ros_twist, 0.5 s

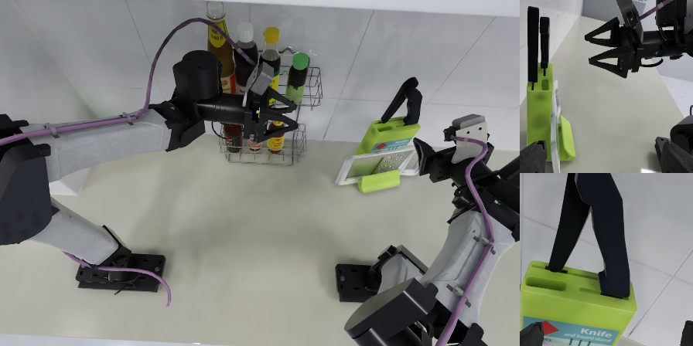R 262 -387 271, 96 17 -23, 24 -92 30, 69. L 252 -66 327, -3 -100 -6, -97 2 22, 57. Camera -110 -12 716, 51 0 -86, 4 -100 3

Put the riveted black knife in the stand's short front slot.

right_twist: {linear: {x: -0.002, y: -0.001, z: 0.003}, angular: {x: 0.00, y: -0.01, z: 0.00}}
right_gripper: {position: 0.070}
left_twist: {linear: {x: 0.000, y: 0.000, z: 0.000}, angular: {x: 0.00, y: 0.00, z: 0.00}}
left_gripper: {position: 0.058}
